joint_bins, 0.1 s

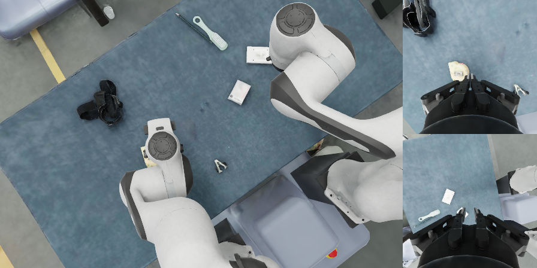R joints -2 -19 12 -139 -3 113 69, 404 -195 293, -10 -13 -99, -97 23 6, 24. L joints 5 4 -10 -153 17 159 -40, 430 216 91, 7 9 -99, -42 -90 -11, 1. Camera 302 137 1212, 10 -5 -99, -57 -82 -1

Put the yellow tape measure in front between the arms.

128 128 128 128 128 128 128 73 130 130 128 130 122 128 134 124
